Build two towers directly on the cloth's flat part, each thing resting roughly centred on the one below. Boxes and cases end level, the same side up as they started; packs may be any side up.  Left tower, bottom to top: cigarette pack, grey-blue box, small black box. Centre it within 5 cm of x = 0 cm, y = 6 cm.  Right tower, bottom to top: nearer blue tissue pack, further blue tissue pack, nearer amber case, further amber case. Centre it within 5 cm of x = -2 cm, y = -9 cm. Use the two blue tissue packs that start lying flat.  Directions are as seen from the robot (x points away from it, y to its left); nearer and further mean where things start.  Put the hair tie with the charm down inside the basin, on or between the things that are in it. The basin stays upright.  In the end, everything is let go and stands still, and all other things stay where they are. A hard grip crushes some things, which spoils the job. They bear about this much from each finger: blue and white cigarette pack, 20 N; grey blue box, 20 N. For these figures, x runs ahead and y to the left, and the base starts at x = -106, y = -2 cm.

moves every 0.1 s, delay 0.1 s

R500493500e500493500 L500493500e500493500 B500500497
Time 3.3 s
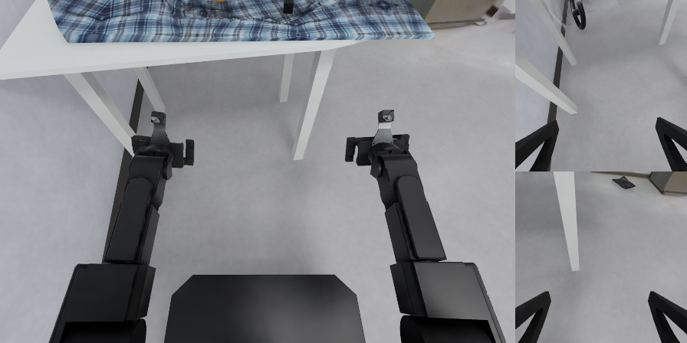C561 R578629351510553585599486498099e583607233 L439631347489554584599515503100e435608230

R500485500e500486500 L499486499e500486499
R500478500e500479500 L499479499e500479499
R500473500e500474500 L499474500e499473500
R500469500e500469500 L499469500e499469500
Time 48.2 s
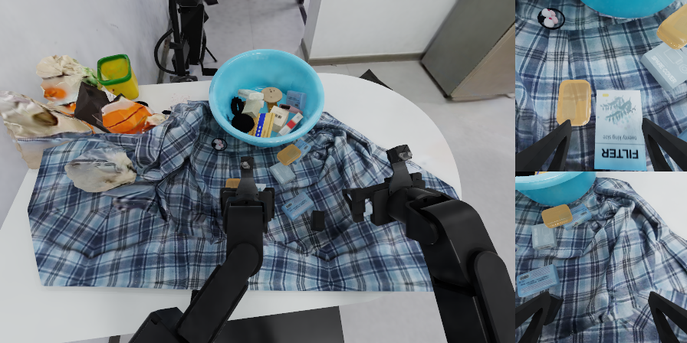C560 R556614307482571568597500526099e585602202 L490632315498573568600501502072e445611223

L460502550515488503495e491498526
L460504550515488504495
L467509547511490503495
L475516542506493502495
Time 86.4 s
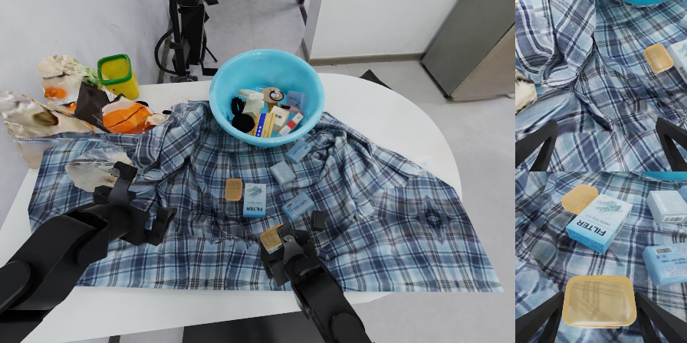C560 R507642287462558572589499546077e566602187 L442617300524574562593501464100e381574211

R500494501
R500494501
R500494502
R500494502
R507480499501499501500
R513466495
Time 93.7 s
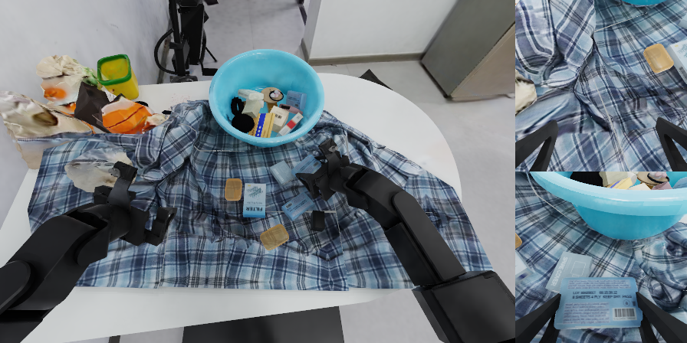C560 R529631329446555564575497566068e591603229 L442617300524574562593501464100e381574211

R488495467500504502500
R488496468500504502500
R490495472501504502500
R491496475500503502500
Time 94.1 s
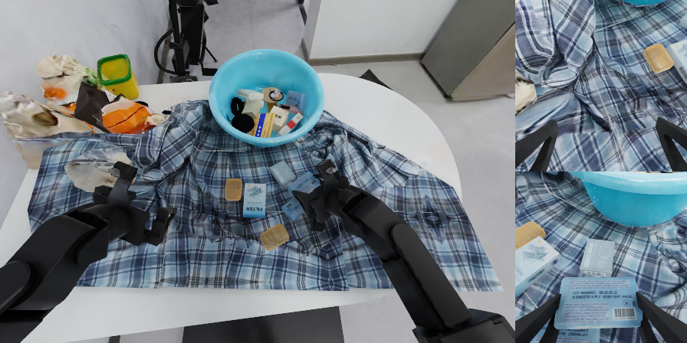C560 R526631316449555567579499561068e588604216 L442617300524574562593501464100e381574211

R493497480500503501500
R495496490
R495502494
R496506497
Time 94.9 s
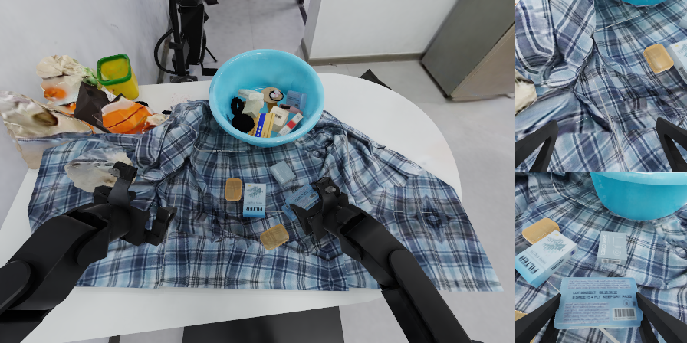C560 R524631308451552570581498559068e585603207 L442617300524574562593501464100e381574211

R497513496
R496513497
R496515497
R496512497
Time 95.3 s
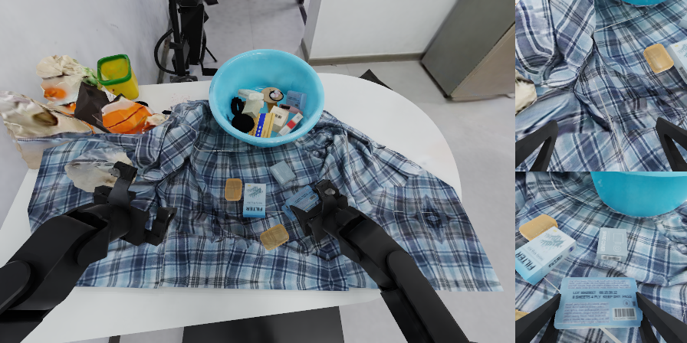C560 R524633308451552570581498558068e585603207 L442617300524574562593501464100e381574211

R496509497
R495507497
R495507497
R495507497
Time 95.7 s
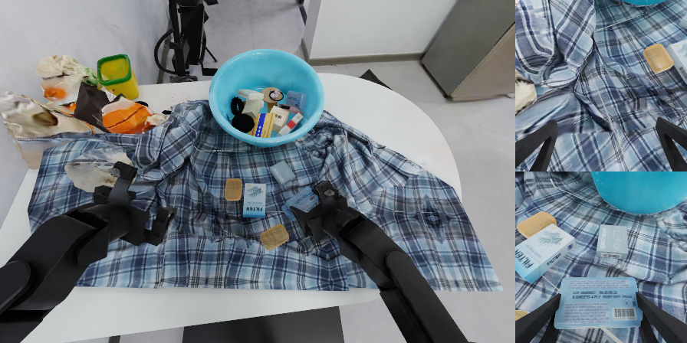C560 R524635308451553569581499558068e585603207 L442617300524574562593501464100e381574211

R497505498
R499502499
hold
hold
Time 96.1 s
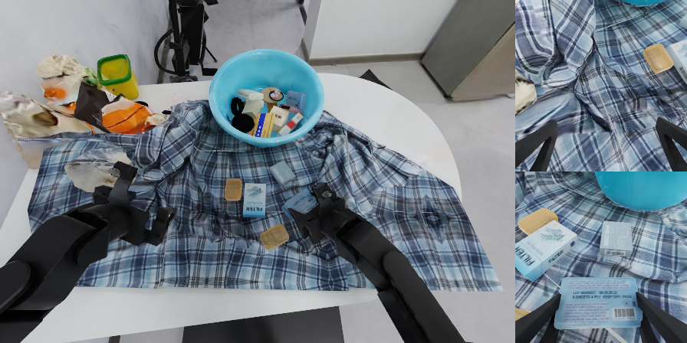C560 R524636308451554569581499558068e585603207 L442617300524574562593501464100e381574211

R499500500499501500528
R499500500500501500528
R499499500500500500518
hold
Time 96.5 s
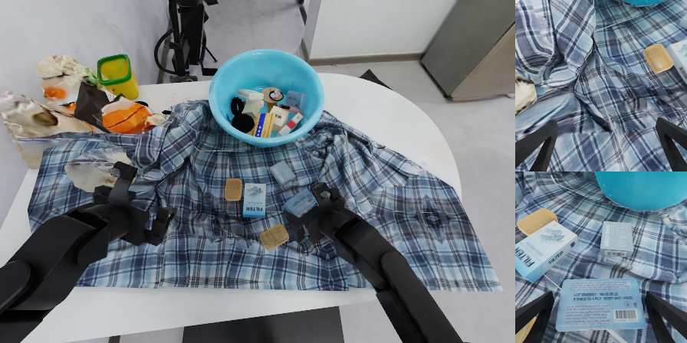C560 R523636308451554569581499558094e584604207 L442617300524574562593501464100e381574211

hold
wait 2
R505484496499501500500
R508468493498501499500
R500463514494503495495
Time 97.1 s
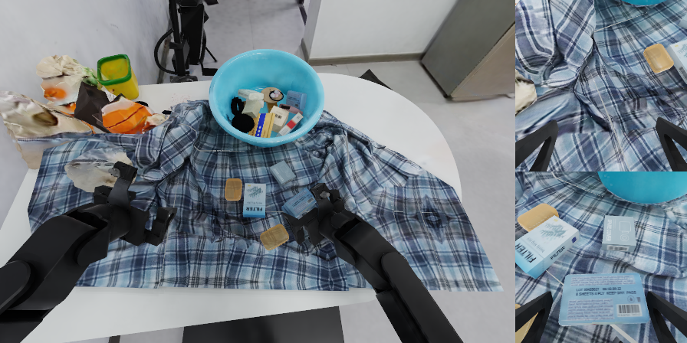C560 R523636305452558566582502558095e583604208 L442617300524574562593501464100e381574211

R495468540490506490495
R482476559493506493495
R474488558494504496495
R483514535494502496495
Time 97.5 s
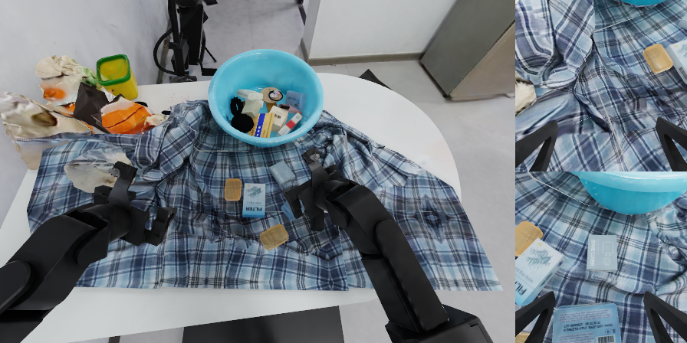C560 R521627318464572560586500552089e576608220 L442617300524574562593501464100e381574211

R488522522498501498495
R494517507498500499495
R497507504498500500495
R498496505501500500495
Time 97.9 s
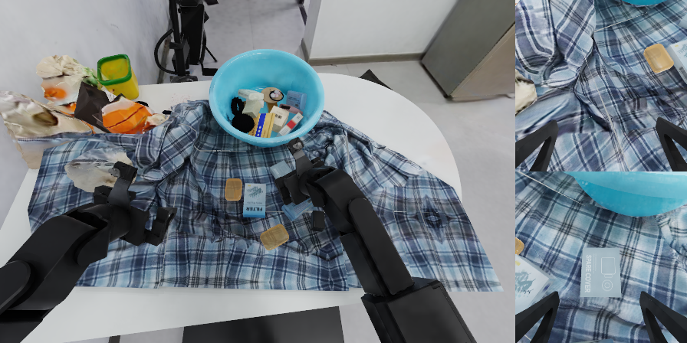C560 R518635325468576556586500550081e571609229 L442617300524574562593501464100e381574211

R498494505501500500495
R498495504501500501495
R498494505502500501495
R499496503501500500495
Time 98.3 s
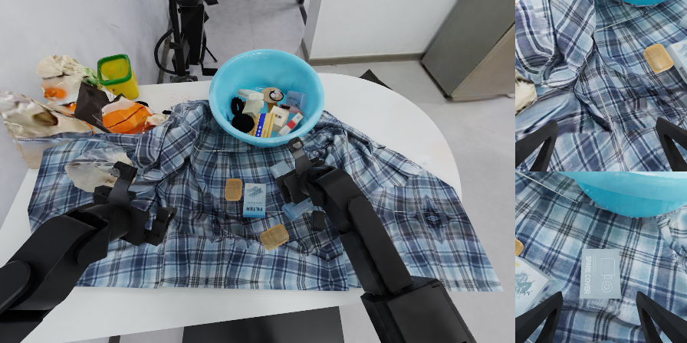C560 R518634325468576556586500550073e571609230 L442617300524574562593501464100e381574211

R499498502500500500495
R499498501500500500495
hold
hold
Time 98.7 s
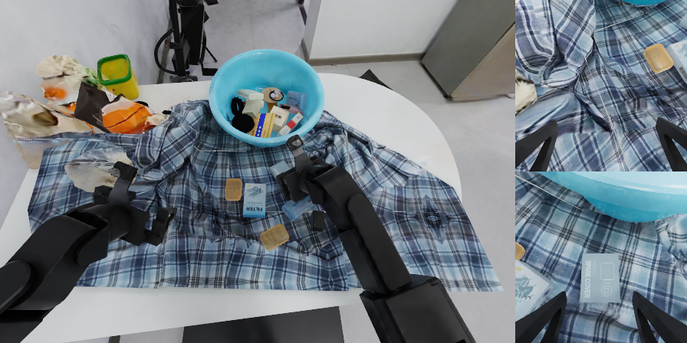C560 R517633326467575557586500550066e571609231 L442617300524574562593501464100e381574211

hold
hold
R497505506501500501500
R493510513
R493516514
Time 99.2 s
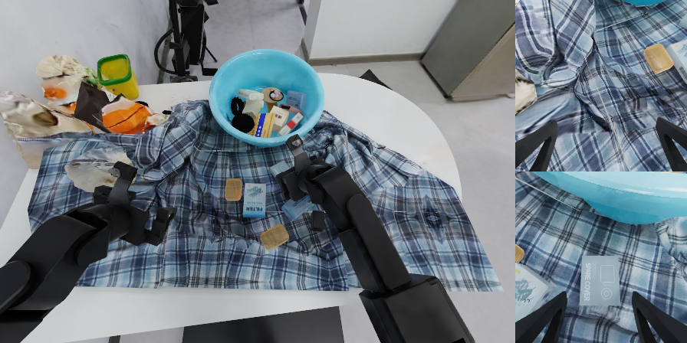C560 R517634328467574558586500550066e570609231 L442617300524574562593501464100e381574211

R493516512500501500500
R497515506
R498514502
R500509502
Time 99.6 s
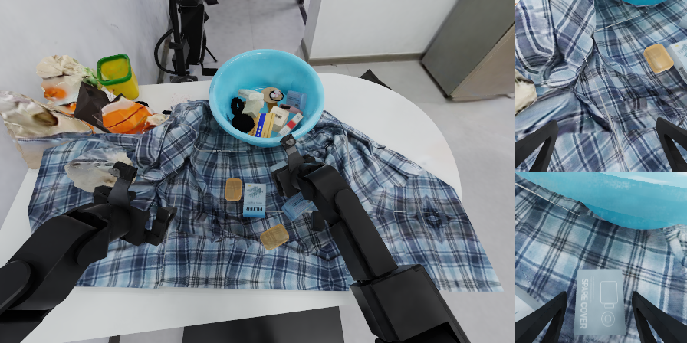C560 R514639332466574558587500550066e568609235 L442617300524574562593501464100e381574211

R500505502
R500503501500500499495
R500501500500500499495
R500500500500500499495
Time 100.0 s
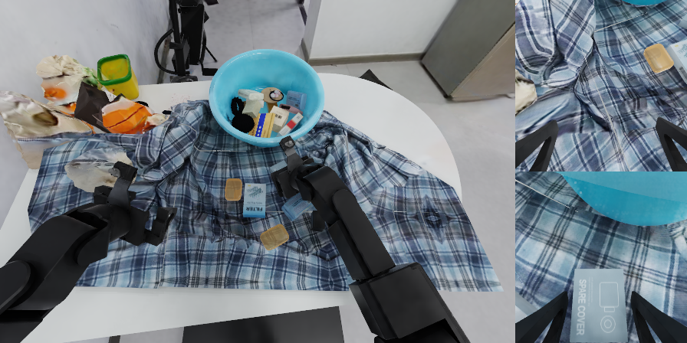C560 R514641332467574558587500550062e568609235 L442617300524574562593501464100e381574211

R500500501500500500495
R500499501500500500495
R500500500500500500495
R500499500500500500495
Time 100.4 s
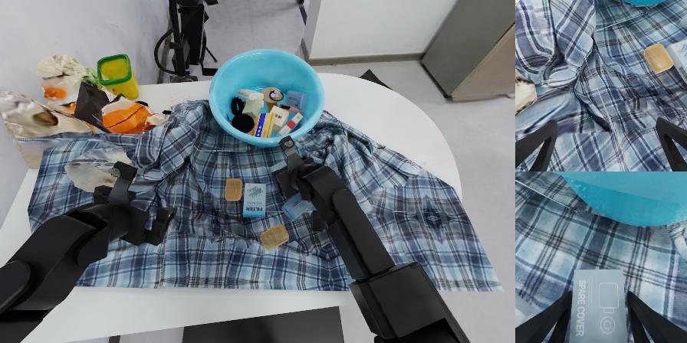C560 R514641332467574558587500550055e568609235 L442617300524574562593501464100e381574211

R500500500499500500495
R500500500500500500495
R500499500500500500495
R500500499499500500495
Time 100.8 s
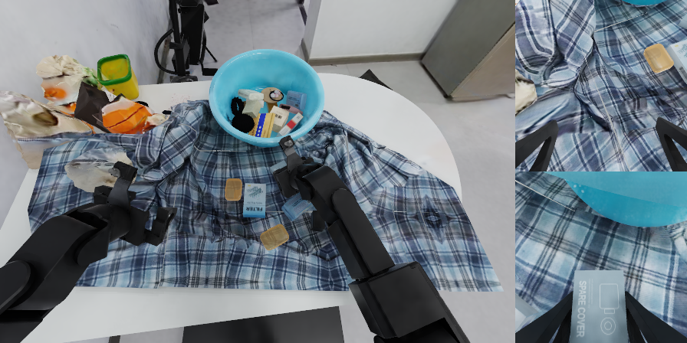C560 R514641332467574558587500550048e568609235 L442617300524574562593501464100e381574211

R500500500500500500495
R500499500500500500495
R500500499500500500495
R501500500500500500507
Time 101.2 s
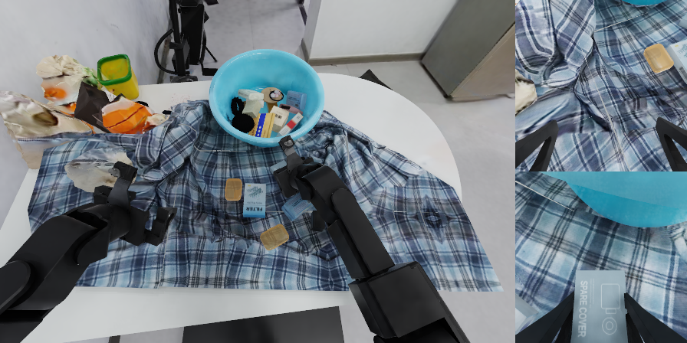C560 R514641332467574558587500550045e568609235 L442617300524574562593501464100e381574211

hold
R503489497
R504477494
R506467492
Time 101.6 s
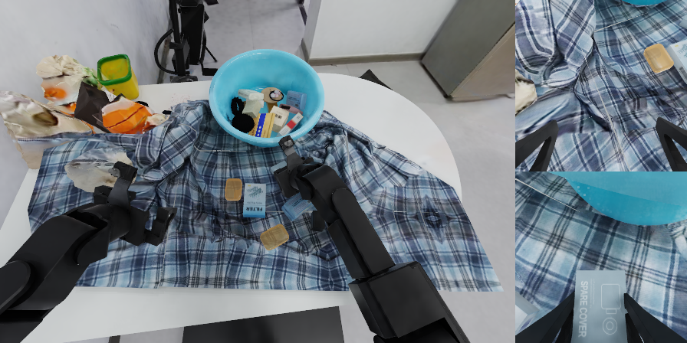C560 R514640332468576557587500550044e568609235 L442617300524574562593501464100e381574211

R507460490503500501500
R507474492
R508486497503501501500
R507495500
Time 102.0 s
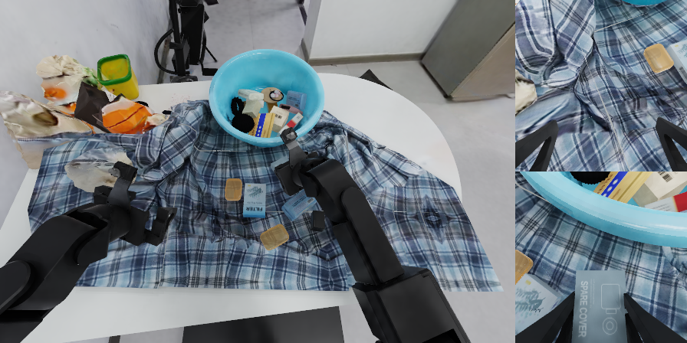C560 R514630329466575557586500551044e568610234 L442617300524574562593501464100e381574211

R507497499
R506496499
R506497499
R504497499
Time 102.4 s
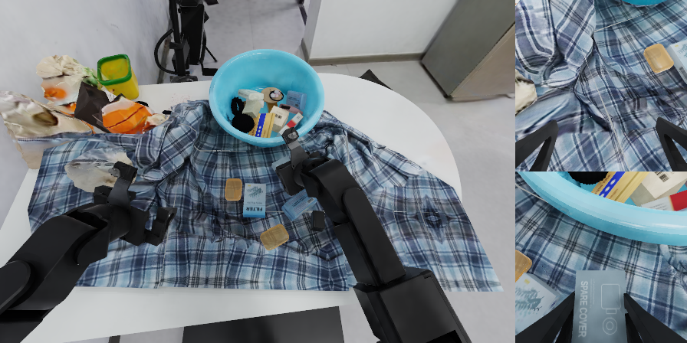C560 R515630329467575557586500550044e568609233 L442617300524574562593501464100e381574211

R502497500
R501498500
hold
hold
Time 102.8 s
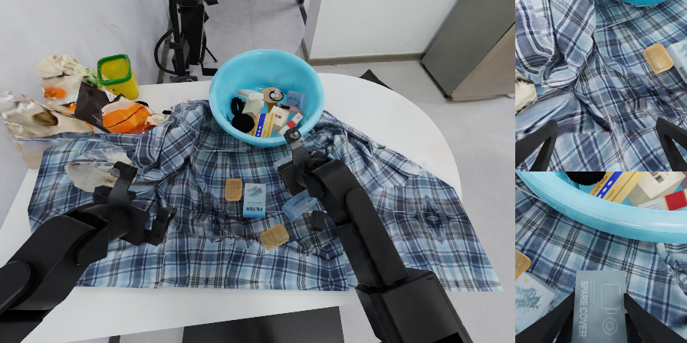C560 R516630328467574558587500550044e568610232 L442617300524574562593501464100e381574211

hold
R491499493500503500500
R481499485500506500500
R467499476500506501500
R456497472500505502500
R462496477500505502500
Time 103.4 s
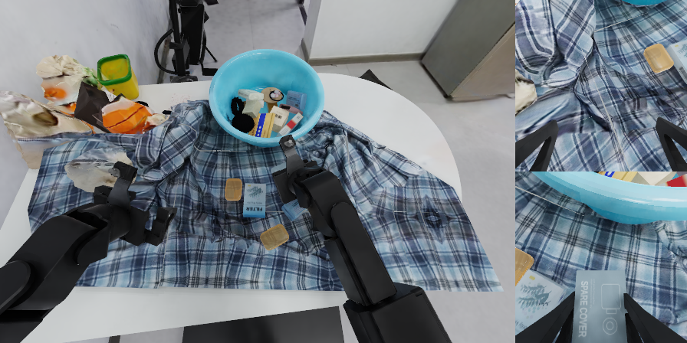C560 R512631323475575561591497541044e562611227 L442617300524574562593501464100e381574211

R466496479500505502500e480500490
R470497482500504501500e487499495
R470497483501501500500
R476500486500503501500
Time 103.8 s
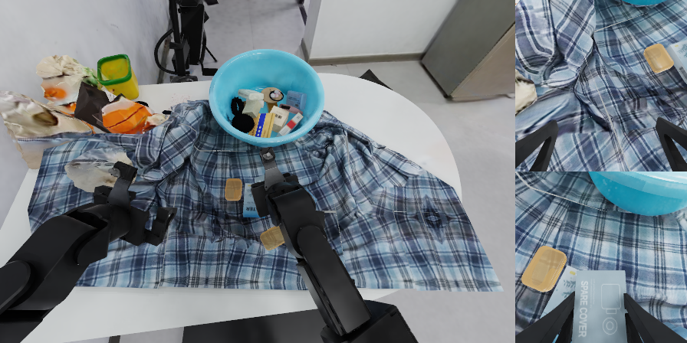C560 R502630316480575563595498533044e554611222 L442617300524574562593501464100e381574211

R480499490e495499503
R485505494e506500509
R491509497
R495511500
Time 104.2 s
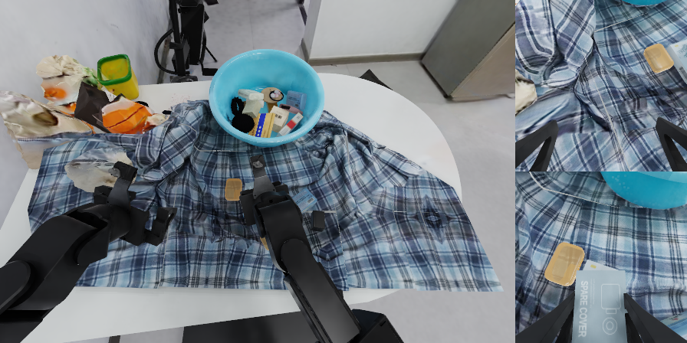C560 R497631312480574564596500529044e552611220 L442617300524574562593501464100e381574211

R492511499
R492511498499500499500e506500511
R493512498e509500513
R493511500500496498500
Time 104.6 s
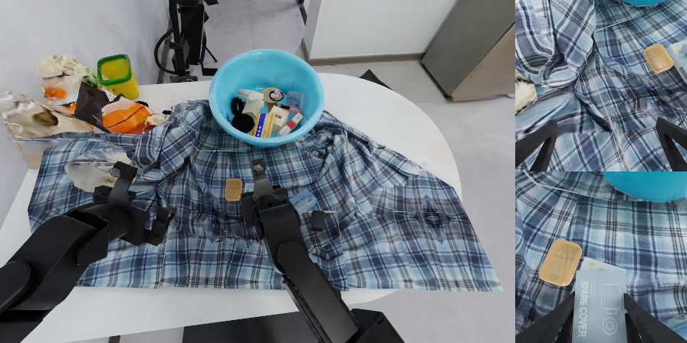C560 R497634312481574564596501527044e553611221 L442617300524574562593501464100e381574211

R496509502
R496506500
R496504500
R496503501
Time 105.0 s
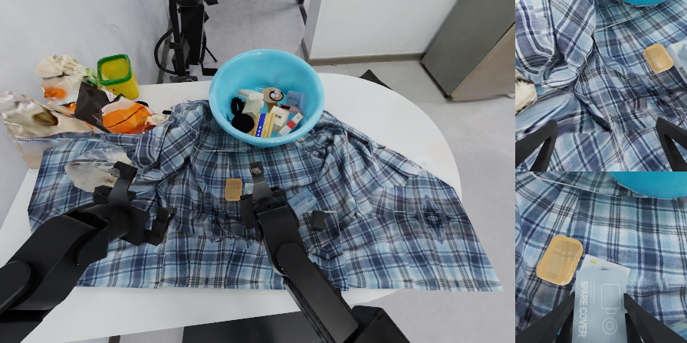C560 R496636312481574564596500529044e555611222 L442617300524574562593501464100e381574211

R496502501
R496502501
R497502500
R498502500
hold
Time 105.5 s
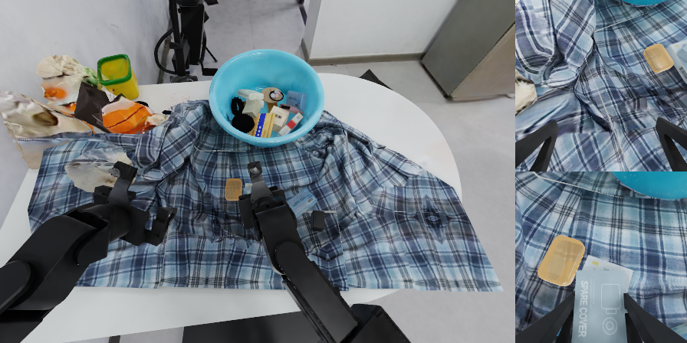C560 R496636312480574564596500530044e555611223 L442617300524574562593501464100e381574211

hold
hold
hold
R500500499499500500525
R500500499499500500525
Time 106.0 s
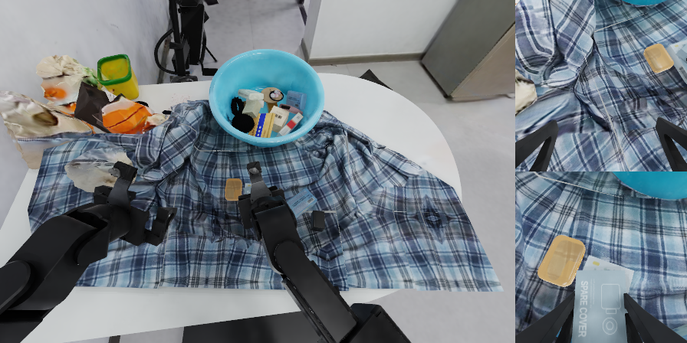C560 R495636312480574564595500530048e555611223 L442617300524574562593501464100e381574211

R500499500500501500515
R500498501
R499498500
hold
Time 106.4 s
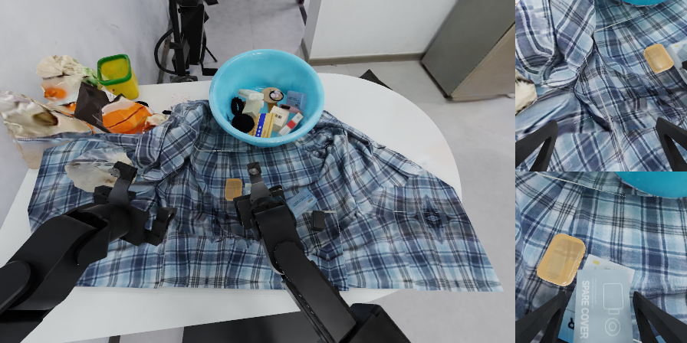C560 R495637312480575564595500530068e556611223 L442617300524574562593501464100e381574211

R500498500
R501483495500498499500
R502468490500496499500
R497463497501489499500
R496471504499482497500
R497482512499480494500e528495545
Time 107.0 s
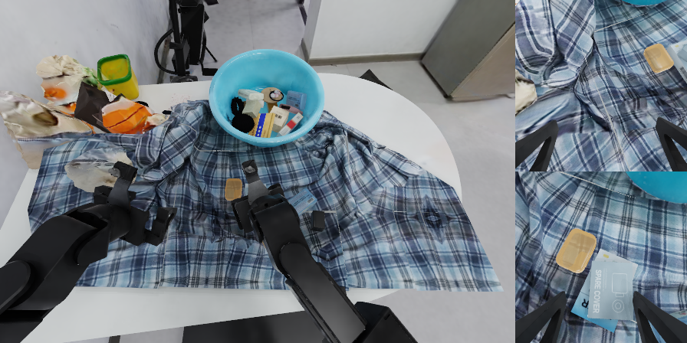C560 R494631308476579556591498541068e558611226 L442617300524574562593501464100e381574211

R498483516500480494500e525492546
R495488511498479494506
R496490510497480494506
R496493510497480493505
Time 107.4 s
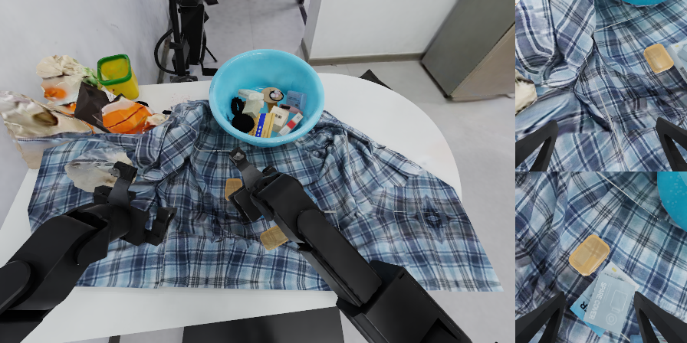C560 R491626311467584543574495567071e566608243 L442617300524574562593501464100e381574211

R498496512497480493500
R497498511497480493500
R498498511497481492500
R498498510496480492500e509476547
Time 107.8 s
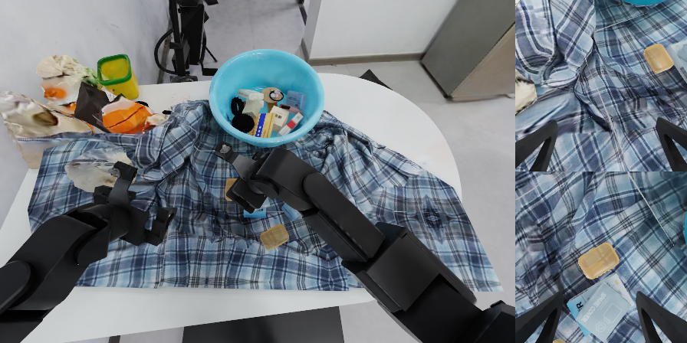C560 R489624313463589528550494586074e570603258 L442617300524574562593501464100e381574211

R497498511496480492500e509471550
R501499514497480490506
R499500513496481491506
R494508510496482493505
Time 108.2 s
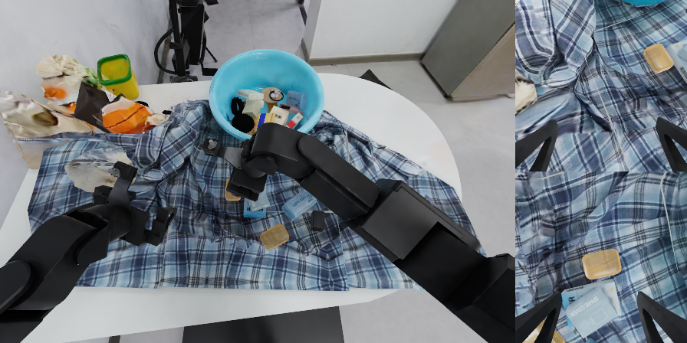C560 R487622316466593511521496598077e572593276 L442617300524574562593501464100e381574211

R491516509496483493500e491468540
R488523505497490496500e491475530
R494527507501497496500
R497518500
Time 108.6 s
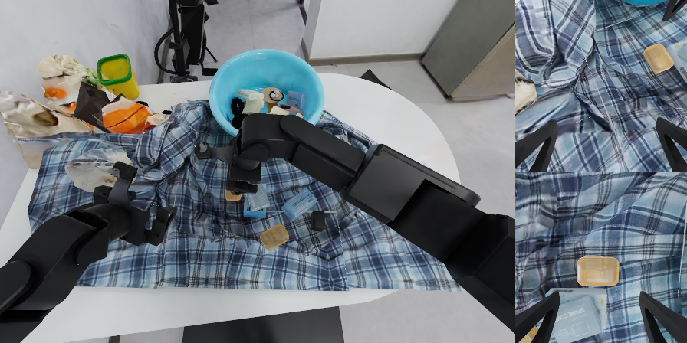C560 R484628320471596502502498600080e570584288 L442617300524574562593501464100e381574211

R497510493
R497502495
R497500497
R497500497
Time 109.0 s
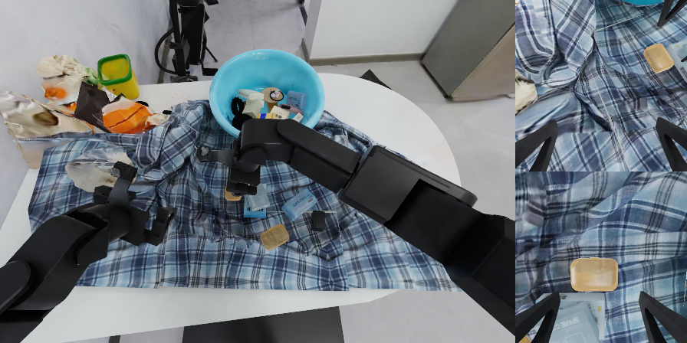C560 R484631320472596502503499600080e569584288 L442617300524574562593501464100e381574211

R497500497
R498500498
hold
hold
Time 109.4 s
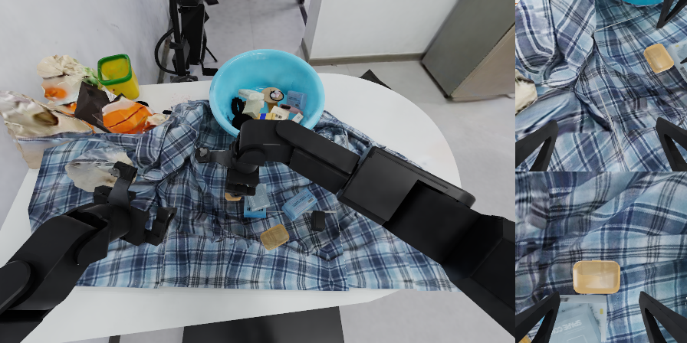C560 R483631319472596502503499600080e568584288 L442617300524574562593501464100e381574211

hold
R495508498
R490516497499500502500
R490520495
R495521497
R499516500
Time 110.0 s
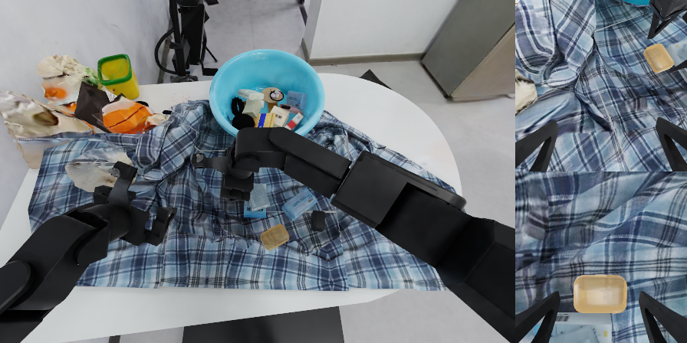C560 R479637318469595501502500600080e566585287 L442617300524574562593501464100e381574211

R501512500
R502507501
R502505500
R501503500500500499495
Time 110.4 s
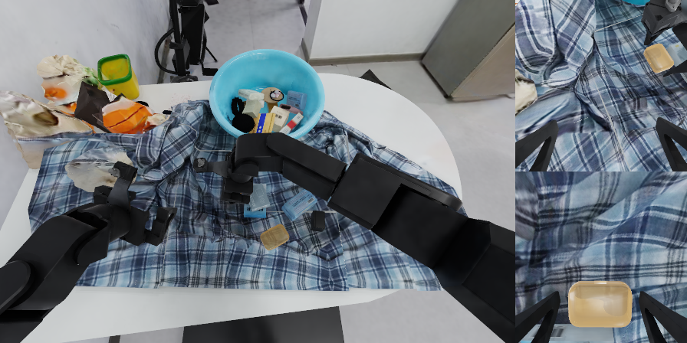C560 R479641319470595501503500600080e565586287 L442617300524574562593501464100e381574211

R501502500500500499495
R500500500500500500495
R500500500501500500495
R500499500501500500495
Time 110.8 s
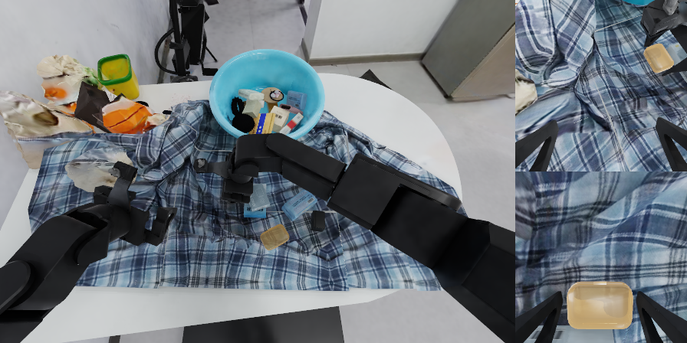C560 R480642319470596501503500600074e565586287 L442617300524574562593501464100e381574211

R500499500500500500495
R500498500500500500495
R500498501500500500495
R500498500500500501495
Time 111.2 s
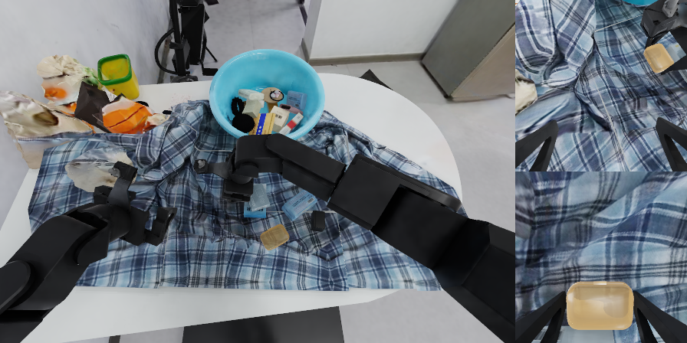C560 R480642318471596501503500600066e565586287 L442617300524574562593501464100e381574211

R499498501500500501495
R500499501500500500495e502496503
R501499501500500500495
R502500500501499499495
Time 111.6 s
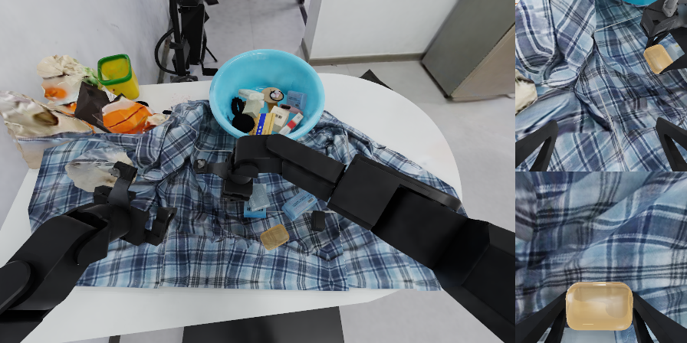C560 R479642318470595500503501600060e564586287 L442617300524574562593501464100e381574211

R500499500500500500495
R501488498500500500508
R501476495
R500465494
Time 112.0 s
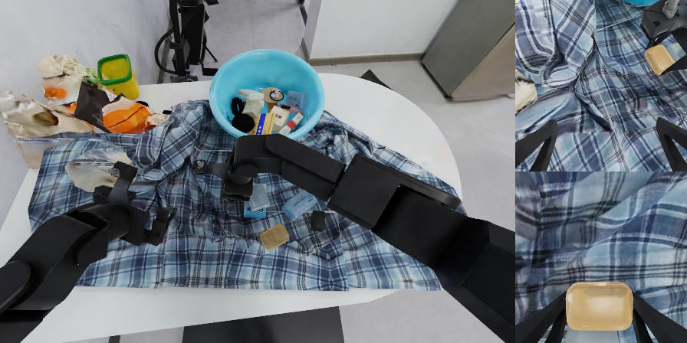C560 R480640317472596499503502600060e565586287 L442617300524574562593501464100e381574211

R501460494502500503500
R501472499502501503500
R500485502502500503500e506493505
R500494504e503493506
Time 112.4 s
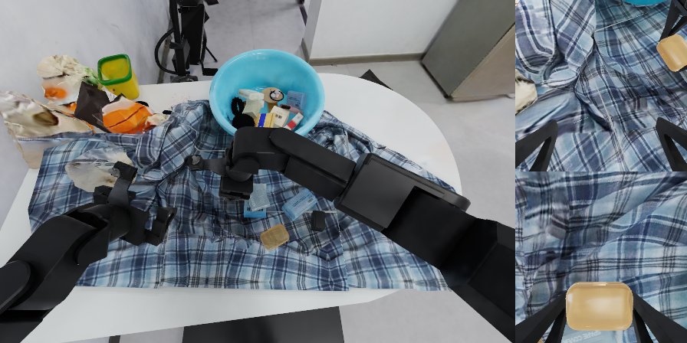C560 R480631314470596500502501600060e567585287 L442617300524574562593501464100e381574211

R503495505
R501495504
R501496502
R501496502
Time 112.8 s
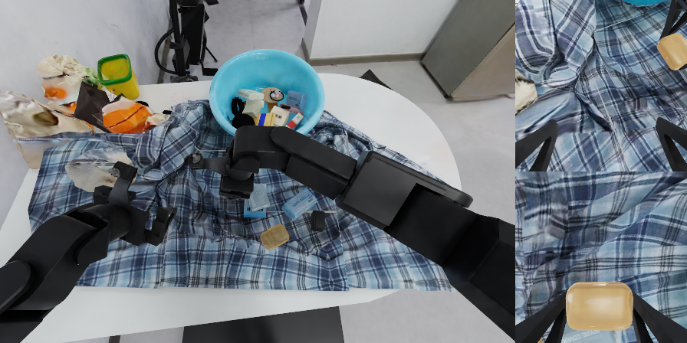C560 R480630315470596500502501600060e568584288 L442617300524574562593501464100e381574211

R501496502
R500497502
R500498501
hold
